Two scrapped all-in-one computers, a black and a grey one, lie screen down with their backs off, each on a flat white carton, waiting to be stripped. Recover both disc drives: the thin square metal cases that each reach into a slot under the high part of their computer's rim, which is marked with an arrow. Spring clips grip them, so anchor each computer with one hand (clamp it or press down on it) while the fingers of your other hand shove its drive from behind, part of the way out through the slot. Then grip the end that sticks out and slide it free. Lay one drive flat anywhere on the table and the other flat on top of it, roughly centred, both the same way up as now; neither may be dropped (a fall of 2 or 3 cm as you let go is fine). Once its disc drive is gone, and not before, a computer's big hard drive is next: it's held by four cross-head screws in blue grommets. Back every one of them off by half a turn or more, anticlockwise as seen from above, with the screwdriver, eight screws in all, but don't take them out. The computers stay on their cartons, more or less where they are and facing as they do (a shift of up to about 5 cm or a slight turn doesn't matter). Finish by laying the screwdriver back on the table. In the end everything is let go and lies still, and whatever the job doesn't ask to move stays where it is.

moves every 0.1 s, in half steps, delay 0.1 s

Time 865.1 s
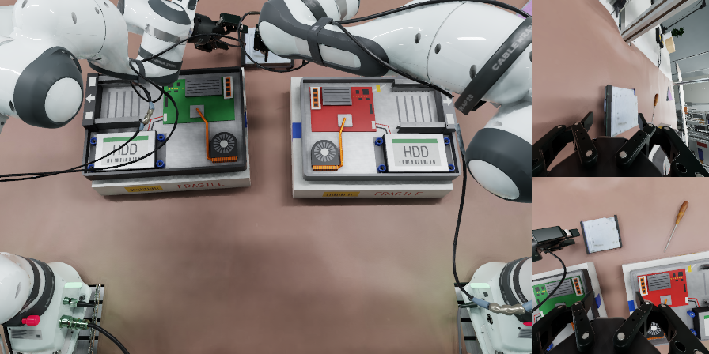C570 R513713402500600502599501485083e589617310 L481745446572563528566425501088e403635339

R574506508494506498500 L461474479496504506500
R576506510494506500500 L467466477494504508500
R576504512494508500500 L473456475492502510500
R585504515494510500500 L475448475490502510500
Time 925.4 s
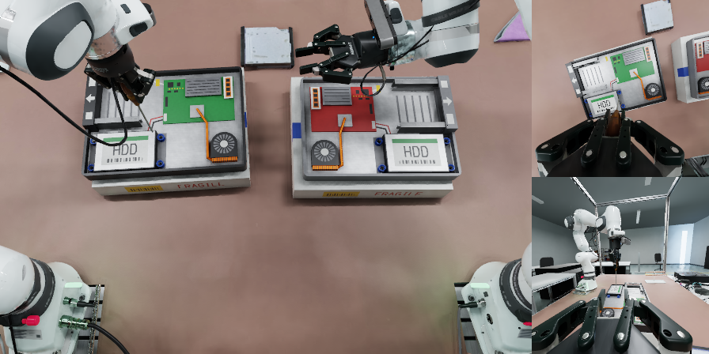C570 R516686383402504483483501599039e629604318 L433688362502600499595498468024e377590258

L508526516502640504490
L508526516502606504490
L508528516502610504490
L509528518502624504490
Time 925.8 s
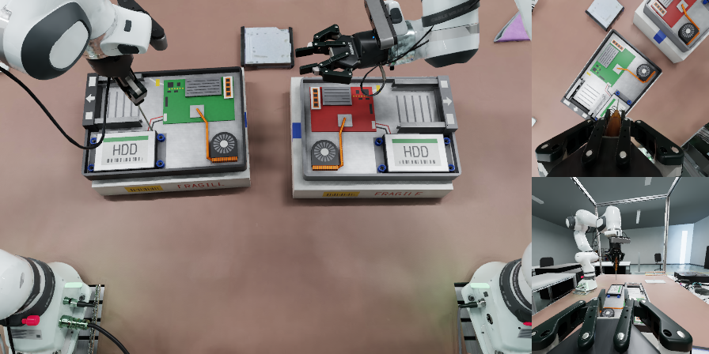C570 R516686383402504483483501599039e629604318 L433687362502600499557498418024e375590259

L509528518502640504490
L509528518502606504490
L509528518502612504490
L509530518504624504490
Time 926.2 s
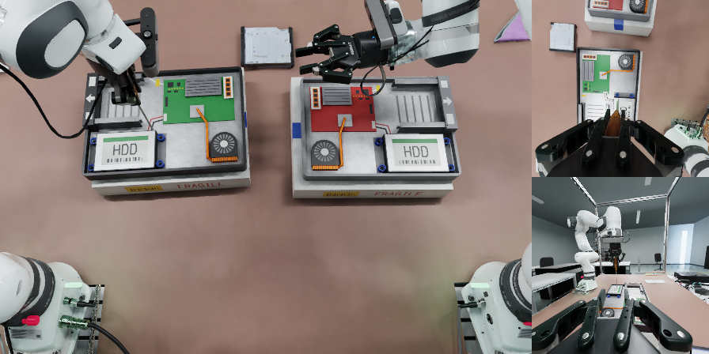C570 R516686383402504483483501599039e629604318 L433687362503600499499499400024e372590260

L508530516504640504490
L507530518502606506490
L507530518502612506490
L507530518504626506490
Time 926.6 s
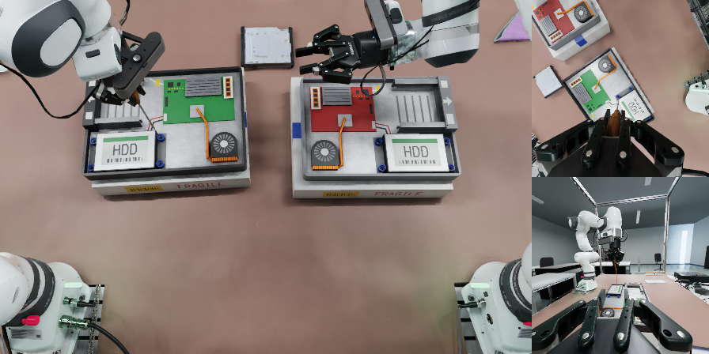C570 R516686383402504483483501599039e629604318 L433687362503600500441502419024e370589262

L508538516502606506490
L506546516502574508490
L506552516502544508490
L507554518502528508490
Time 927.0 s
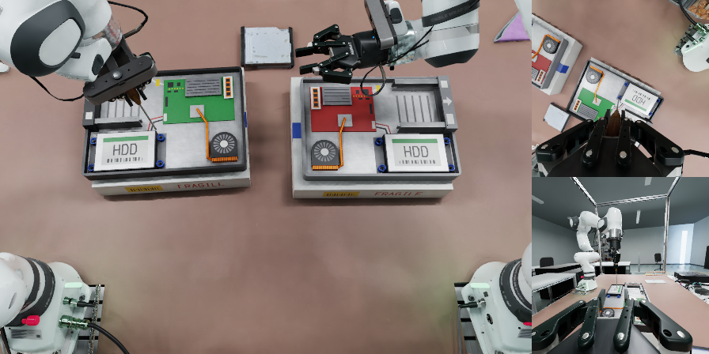C570 R516686383402504483483501599039e629604318 L433689361504600499411503454024e369589263

L507552518502518508490
L505550518500510506490
L505550518500506506490
L505546518502504506490
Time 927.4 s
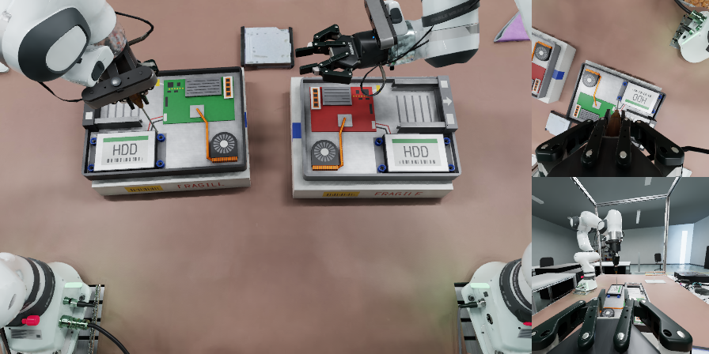C570 R516686383402504483483501599039e629604318 L433692362503600499409503460024e369589265

L506542516502502506490
L506536516502502506490
L506532514500502506490
L506530516500502506490
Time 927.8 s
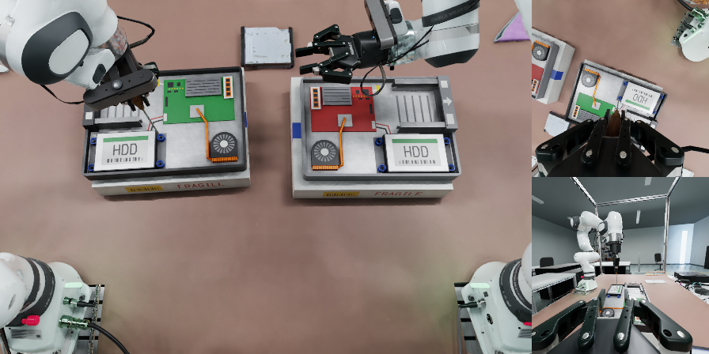C570 R516686383402504483483501599039e629604318 L433694362503600499408503460024e369589266

L506528516500502506490
L506526514500500506490
L506520512
L504508508
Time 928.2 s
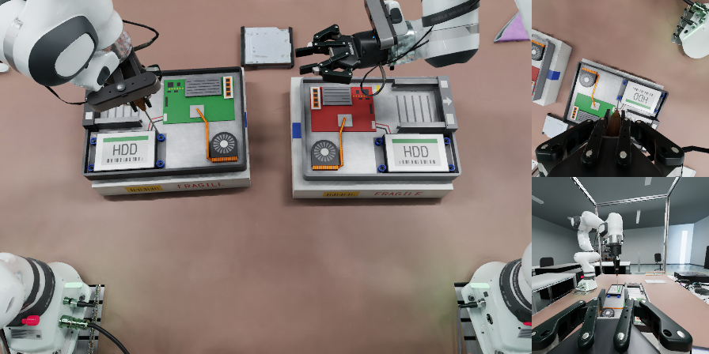C570 R516686383402504483483501599039e629604318 L433698363501600499408501462024e370589268

L502496506
L500490504
L498490500
L498494496
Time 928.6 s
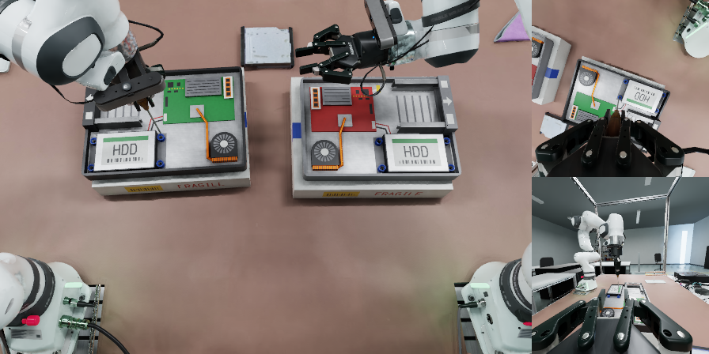C570 R516686383402504483483501599039e629604318 L434698364501600500408501461024e371589270

L496496494
L496498492
L496498492
L496498494
L496498494
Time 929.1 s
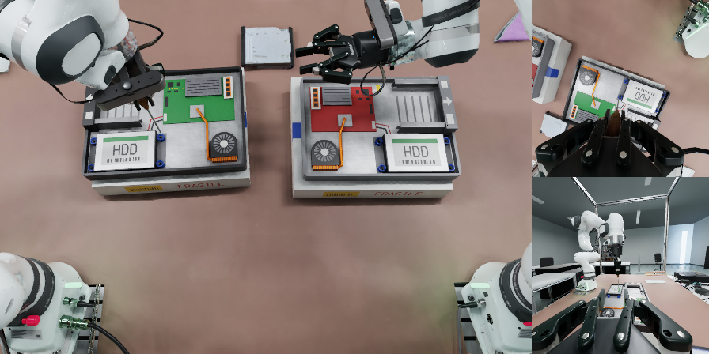C570 R516686383402504483483501599039e629604318 L434698364500600500408500460024e371589270

L498496496
L498496496
L498496498
L498496498
L498498498
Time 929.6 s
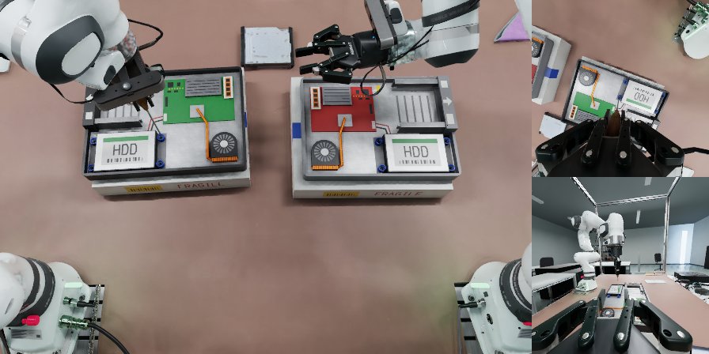C570 R516686383402504483483501599039e629604318 L434698364500600499408500460024e371589270

hold
hold
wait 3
L496508498
L496514498
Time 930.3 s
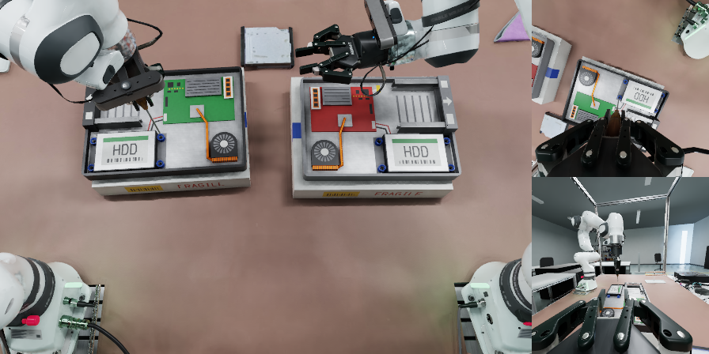C570 R516686383402504483483501599039e629604318 L434698364500600499408500460024e371589270

L496512500
L498512502
L500512506
L502514508
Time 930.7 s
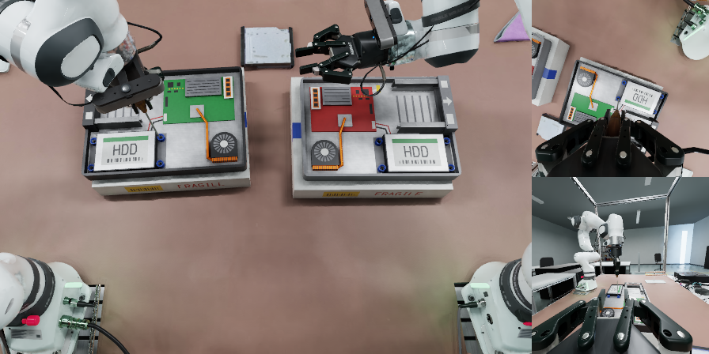C570 R516686383402504483483501599039e629604318 L433699362500600498408499460024e371589270

L502514510
L502516510
L502518510
L504516512
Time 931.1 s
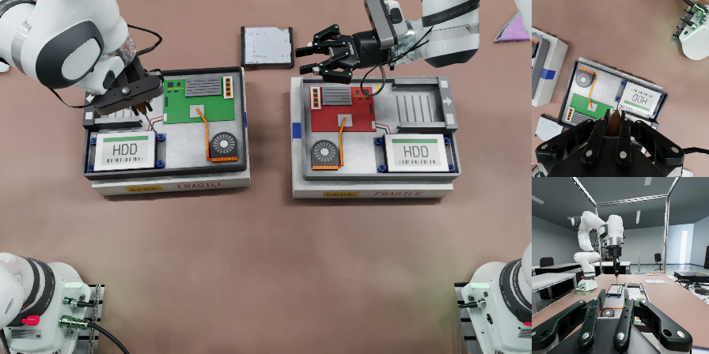C570 R516686383402504483483501599039e629604318 L433700362500600498408499460024e371589270

L504514512
L504510512
L504510514
L504508514
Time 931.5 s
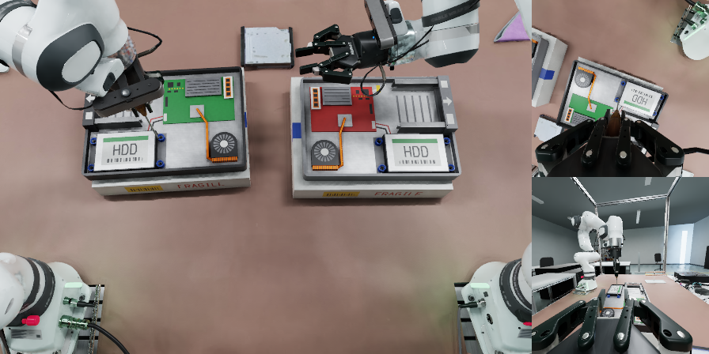C570 R516686383402504483483501599039e629604318 L432701362500600498408499460024e371589270

L504508514
L504508512
L502508508
L502506506
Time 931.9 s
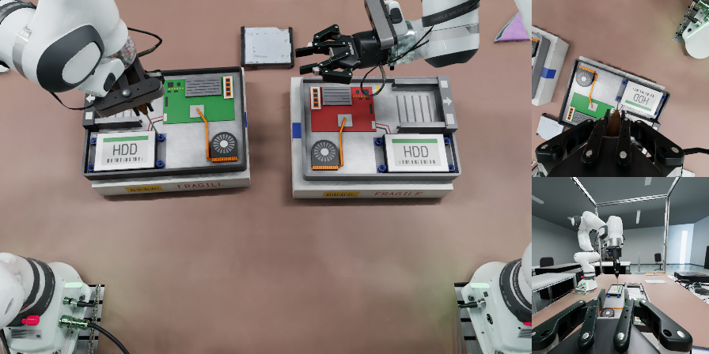C570 R516686383402504483483501599039e629604318 L433701363501600500408501460024e371589270

L502506506
L502504504
L502502504
hold
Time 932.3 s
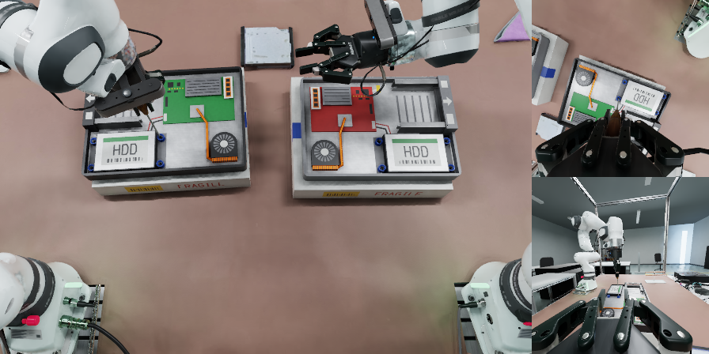C570 R516686383402504483483501599039e629604318 L433702363500600500408500460024e371589270

L502498502
L502496502
L502496502
L502496502
hold
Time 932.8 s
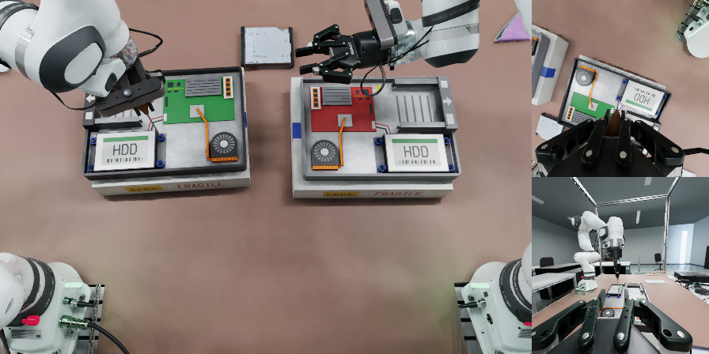C570 R516686383402504483483501599039e629604318 L433702364501600500408501460024e371589271

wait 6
L500502496
L500508496
L498518494
L496528492498500502490
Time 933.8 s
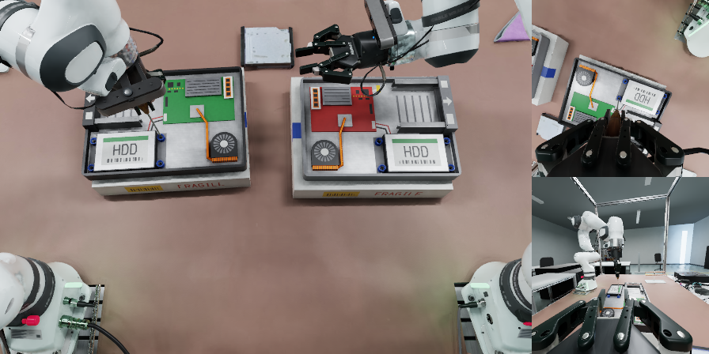C570 R516686383402504483483501599039e629604318 L433702364500600500408500460024e372589271

L494540488496500502490
L494548486
L492552486
L490564484496500502490
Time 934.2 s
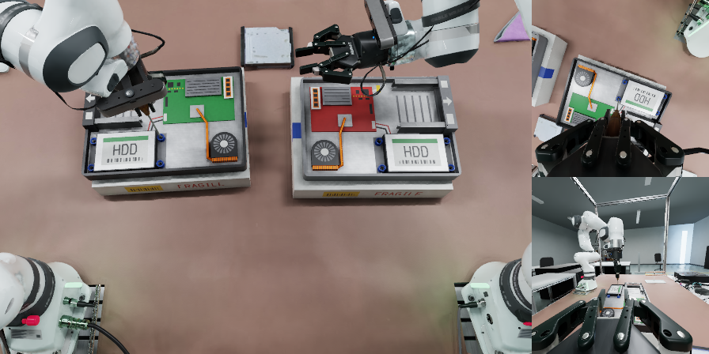C570 R516686383402504483483501599039e629604318 L433703364500600499408500461024e372589272

L489574482494500504490
L487578478494500504490
L485584476492500504490
L485584476492500504490
L489584478492484506490
L495582478492468506490
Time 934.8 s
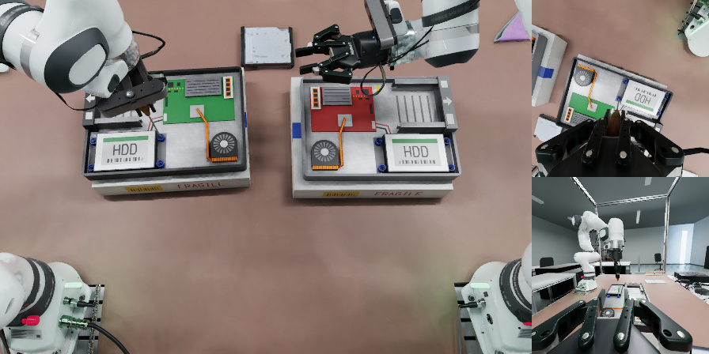C570 R516686383402504483483501599039e629604318 L433704364500600499408500460024e373589272

L495580478492422506490
L495578478494388508490
L495576478494402506490
L495574478494390506490
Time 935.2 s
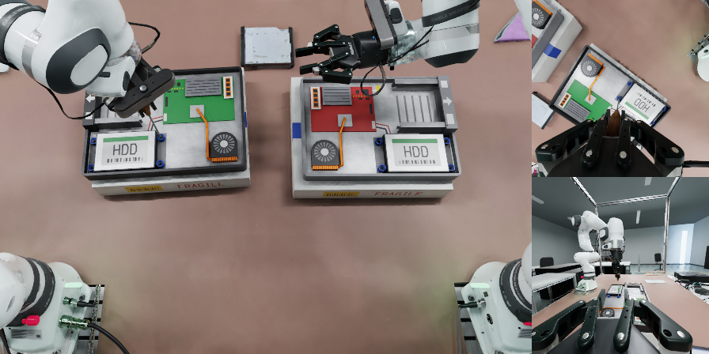C570 R516686383402504483483501599039e629604318 L434704364499600500432499427024e373589272

L493574480494380506490
L493572480494398504490
L491572480494388504490
L491572480494378504490
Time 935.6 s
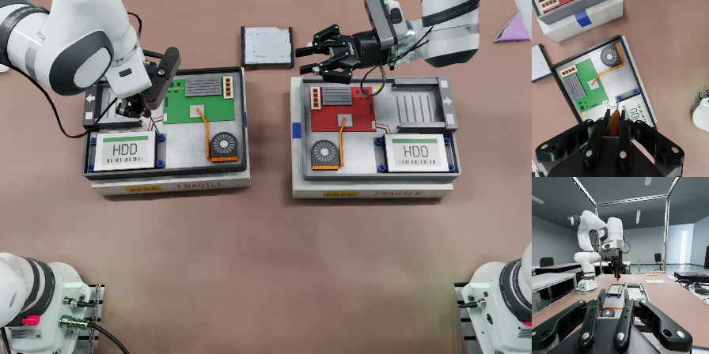C570 R516686383402504483483501599039e629604318 L434704364498600500478499402024e375589271

L491570480494398504490
L491570480494388504490
L491568480494378504490
L489568480492398502490
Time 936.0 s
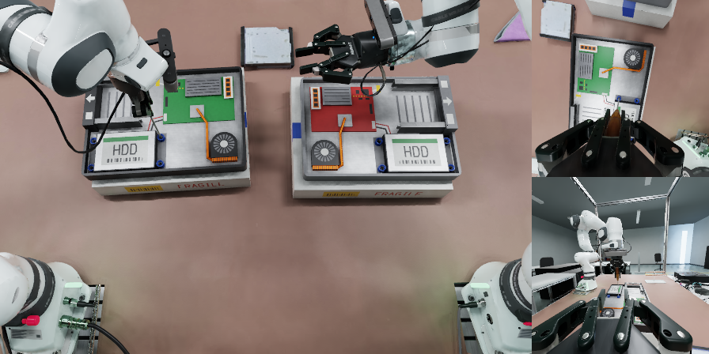C570 R516686383402504483483501599039e629604318 L435704364498600500535501406024e376589271

L489568480494386504490
L489568480494376504490
L489566478492396502490
L489566478492384504490
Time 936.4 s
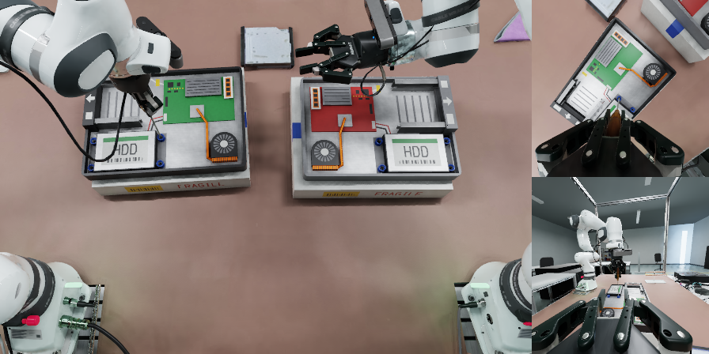C570 R516686383402504483483501599039e629604318 L435704365498600500578502438024e377589270

L489566478492374502490
L489564476492396502490
L489564476492384502490
L489562474490370502490
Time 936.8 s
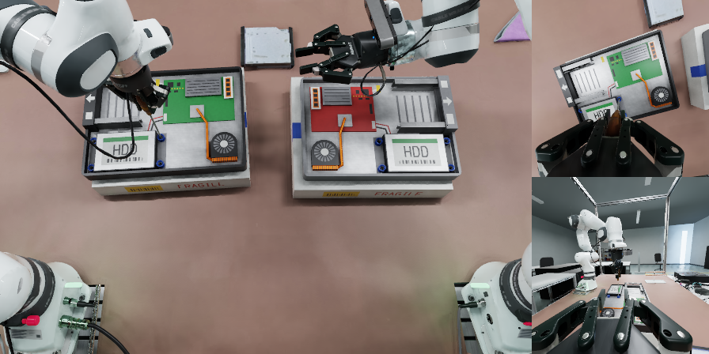C570 R516686383402504483483501599039e629604318 L434704365498600501599502487024e378589270

L491562472490354502490
L493562470490386502490
L495562470490382502490
L495562470490368502490
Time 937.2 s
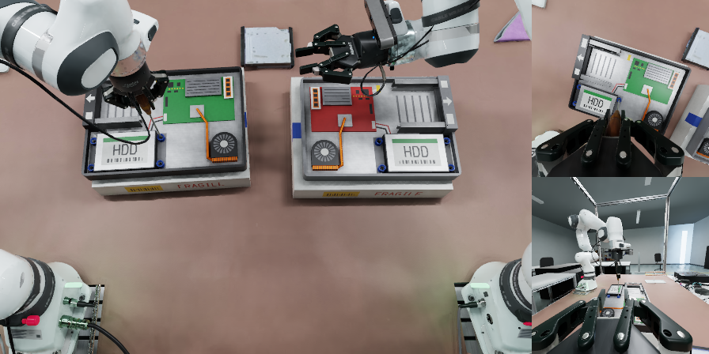C570 R516686383402504483483501599039e629604318 L434704366498600502588501547024e379589270

L497562470490348500490
L497560472492344500490
L499560472490382500490
L501560474492380500490
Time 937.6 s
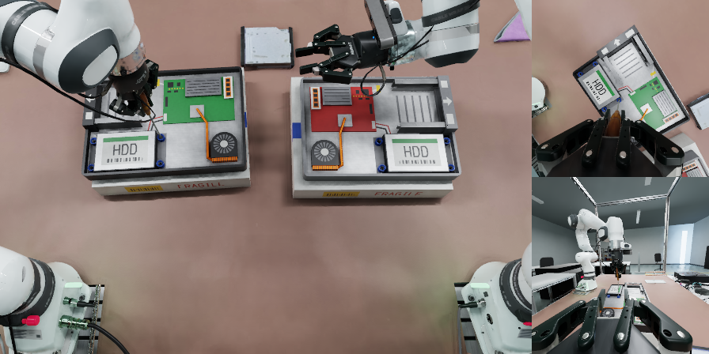C570 R516686383402504483483501599039e629604318 L433704365497600501536501593024e381589269

L501560474492416498490
L501558476492444498490
L501558476490472498490
L499556474490482498490
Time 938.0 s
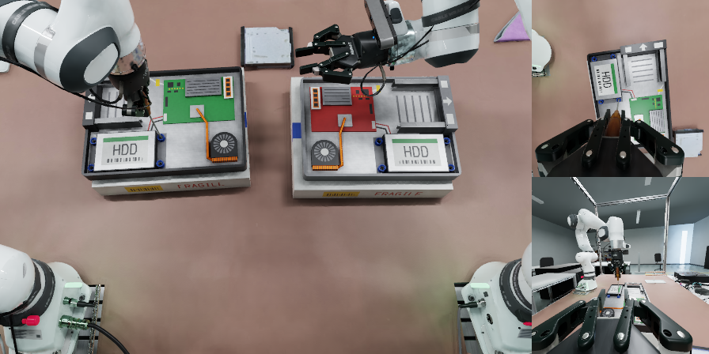C570 R516686383402504483483501599039e629604318 L433704365497600500505500600024e381589269

L500500500500500500490
hold
hold
hold
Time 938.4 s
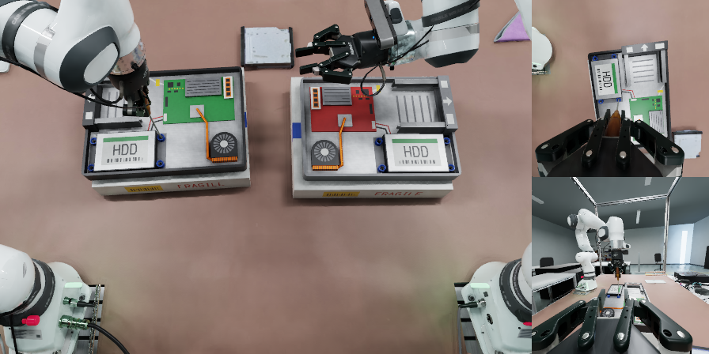C570 R516686383402504483483501599039e629604318 L433704365497600500505500600024e381589269

hold
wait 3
L500456500500498496490
L500414500500498492490
L500406500500498492490
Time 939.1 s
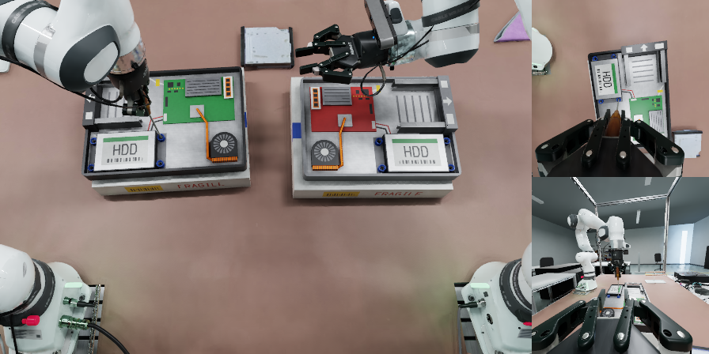C570 R516686383402504483483501599039e629604318 L433702366497600500505501600024e381589269

L498412496500498492490
L498442488500546494490
L498468484500594494490
L500484484498630494490
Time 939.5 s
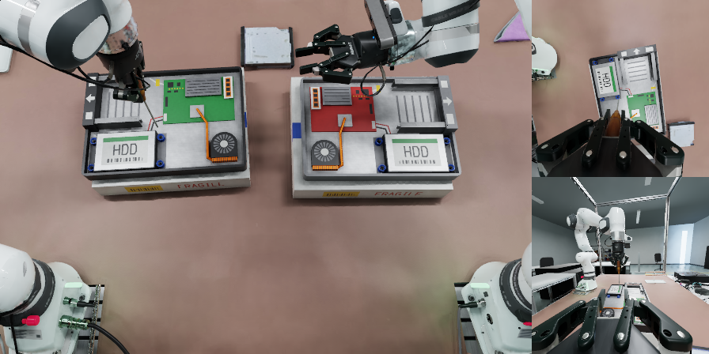C570 R516686383402504483483501599039e629604318 L433692367498600500524501597024e380589267

L501490482498644496490
L501492482500652496490
L500494484502650498490
L498498486504610498490
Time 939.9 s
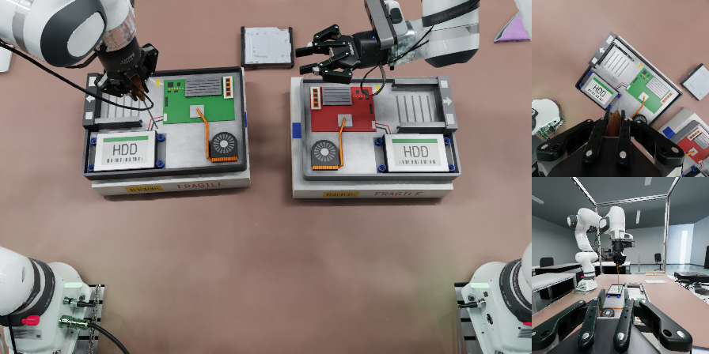C570 R516686383402504483483501599039e629604318 L434691366500600498585501552024e379589267

L496498488504612500490
L496500490506624498490
L496500492506638498490
L496500494506604498490
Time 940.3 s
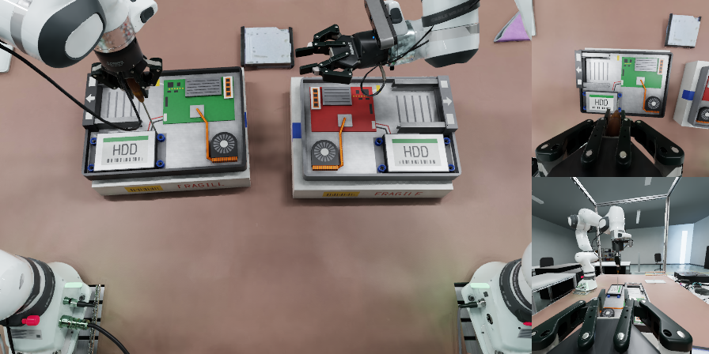C570 R516686383402504483483501599039e629604318 L434691366499600497600500492024e377589267

L496500494506608498490
L498498494506622498490
L500498492506638496490
L500500492506606496490
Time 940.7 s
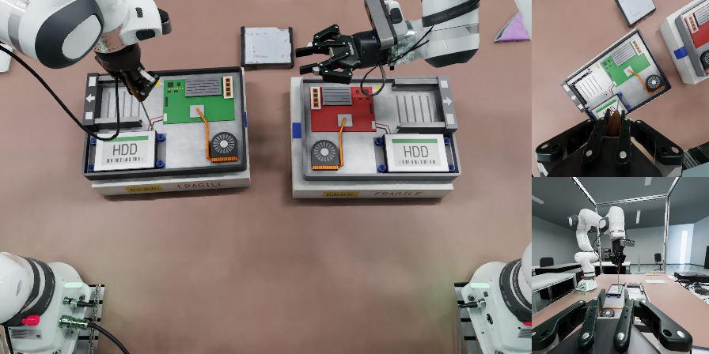C570 R516686383402504483483501599039e629604318 L433691366499600497576499435024e375589268

L500500492506610496490
L498500492506624496490
L500498492506638496490
L500498492506606496490
